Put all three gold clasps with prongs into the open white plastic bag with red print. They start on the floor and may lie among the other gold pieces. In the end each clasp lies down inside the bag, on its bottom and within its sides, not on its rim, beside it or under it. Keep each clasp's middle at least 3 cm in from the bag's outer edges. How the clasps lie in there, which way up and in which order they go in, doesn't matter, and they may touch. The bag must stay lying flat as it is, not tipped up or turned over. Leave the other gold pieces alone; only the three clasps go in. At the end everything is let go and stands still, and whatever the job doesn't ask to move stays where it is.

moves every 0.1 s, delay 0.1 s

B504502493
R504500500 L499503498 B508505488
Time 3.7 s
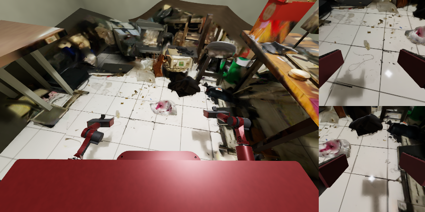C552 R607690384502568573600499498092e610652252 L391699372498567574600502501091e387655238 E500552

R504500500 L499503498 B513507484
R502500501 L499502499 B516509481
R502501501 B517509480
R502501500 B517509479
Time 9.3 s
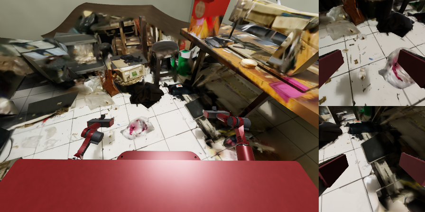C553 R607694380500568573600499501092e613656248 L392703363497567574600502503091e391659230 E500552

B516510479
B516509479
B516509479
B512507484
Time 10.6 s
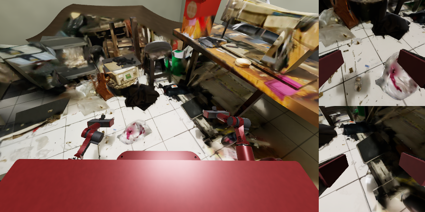C552 R606688384501568573600499499092e610650252 L391698370498568573600502501091e388652238 E500552

L499528510495498498500e495498519
L497536511494497498500e494497523
L493541511493497497500e493496526
L488544510492496497500e492494530
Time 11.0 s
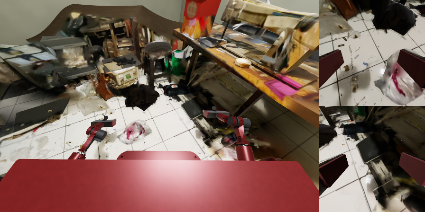C552 R607688384501568573600499499092e610650252 L390712374498574567600498505091e386651246 E500552

L483546508491494497500e491493532
L477545506491493498500e491491534
L471543503491491498500e491489534
L467538501491490498500e490488534
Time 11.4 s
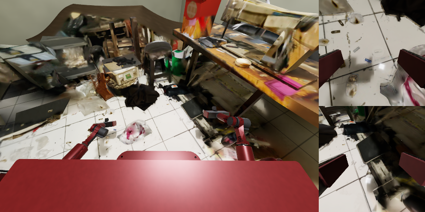C552 R607688384501568573600499499092e610650252 L382733377495583556599495515091e382648259 E500552

L463533498492490499500e490487533
L461527495493489500500e491486530
L460524491493489500500e492486528
L462518491494489500500e493486526
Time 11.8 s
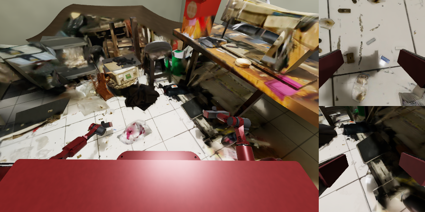C552 R607688384501568573600499499092e610650252 L366747375489589544595497531091e378643273 E500552

L466512491495490500500e494487522
L471508492496492500500e494489518
L478505494498494500500e496491513
L488502497499497500500e498495507
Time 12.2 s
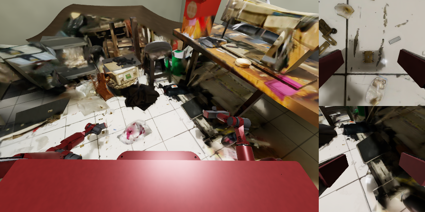C552 R607688384501568573600499499092e610650252 L353753371483592536590499544091e376638281 E500552

L496500499e499498503
hold
hold
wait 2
L501506501500499500460
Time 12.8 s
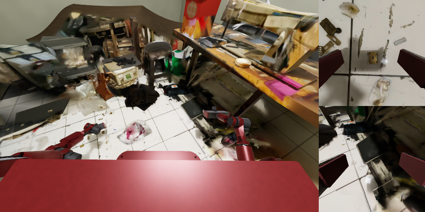C552 R607688384501568573600499499092e610650252 L351753370483592535589499546091e376636284 E500552

L502512501500499501460
L502512500500500501480
L503511501500500500492
L503511504
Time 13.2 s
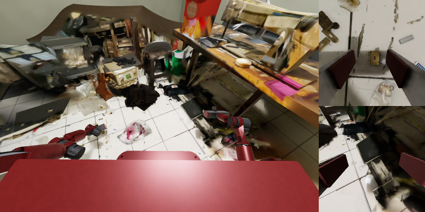C552 R606688384501568573600499499092e610650252 L351757370481592534588500547050e379632291 E500552

L502512501
L501509500
R501497500 L499507500e498514493
R500497500 L500507501e500508499
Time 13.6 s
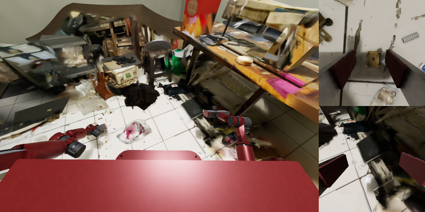C552 R610689384501569573600499500092e615652253 L355760370481592534588500547048e385632295 E500552

R500497500 L499508497
R500497500 L500505499500500500467
R500497500 L501503501500500500467
R500497500 L499501500499500500486
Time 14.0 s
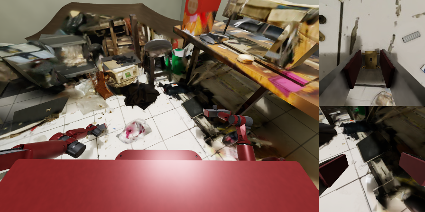C552 R607687387501569573600499500092e612653256 L353761374482592535588500547029e382633299 E500552

L500501500500500500486
L500500500500500500486
hold
L500491504501499501490
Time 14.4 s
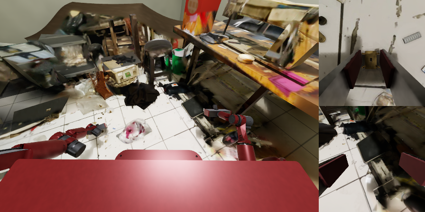C552 R607687387501569573600499500092e612653257 L352761374482592535588500547029e384631301 E500552

L507479500500500500490
L520459503500503499490e554442558
L533455507
L544460504
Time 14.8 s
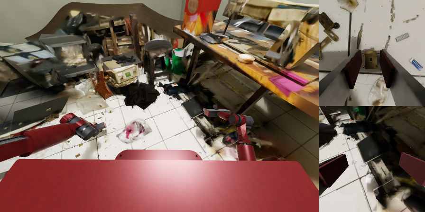C552 R607686387501569573600499500092e612653257 L355750373481592534588501547024e399615318 E500552

L548464503
L548465498
L530480500
L500500500500500500500
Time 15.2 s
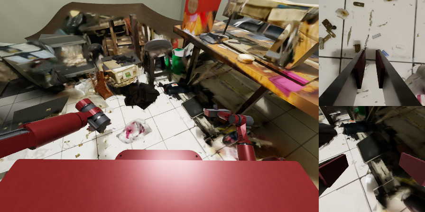C552 R607686387501569573600499500092e612653257 L372735373481592535588500548016e420601325 E500552

L500500500
L507498498
L507500499
L504501498
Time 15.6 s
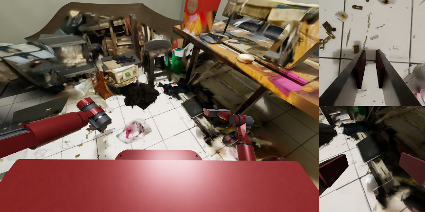C552 R607686387501569573600499500092e612653257 L372734374480592535588501548016e422600325 E500552

L503502498
L503502498
L503502497500501499536
L502501498500501499536
L501500499500500500513
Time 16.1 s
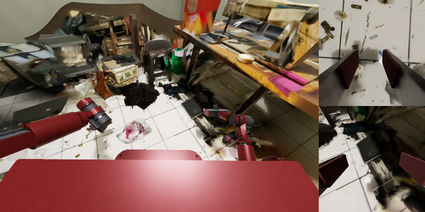C552 R607686387501569573600499500092e612653257 L373735373481592535588500548045e422600325 E500552

L501501500
hold
hold
hold
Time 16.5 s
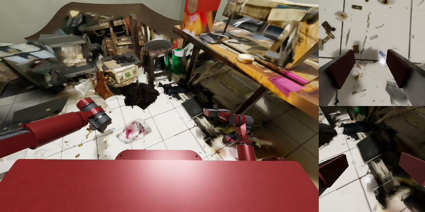C552 R607686387501569573600499500092e612653257 L373734373481592535588500548052e421600325 E500552

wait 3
L496505500e494504500
L487517500499498499500e482515496
L477528499499495499500e470527491
L469534496499496500500e463534486
L466533494500495500500e461534483
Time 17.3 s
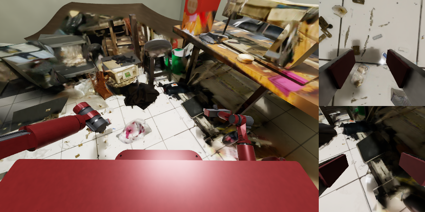C552 R607686387501569573600499500092e612653257 L367743374481592534586499551052e414607323 E500552

L469526493500496500500e466528483
L480517494500497500500e477518488
L490507496e492508495
L498502499
